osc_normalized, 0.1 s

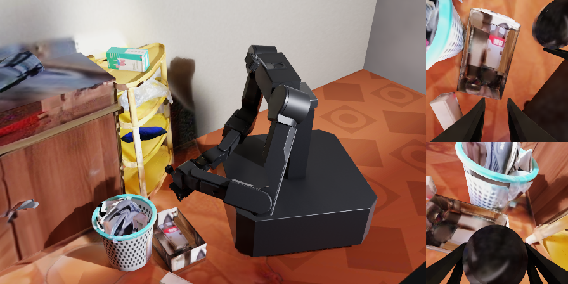R 495 25 249, 79 35 -50, 52 -82 24, 68. L 514 164 299, 9 -24 -97, -81 -58 7, 27. Base. Camera 611 1584 1538, -13 -82 -56, -99 16 0

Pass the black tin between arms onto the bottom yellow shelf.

[0.028, -0.036, 0.010, 0.021, 0.000, -0.069, -0.24, -0.046, 0.034, 0.009, -0.063, -0.005, 0.011, 0.45, 0.000, 0.000, -0.002]
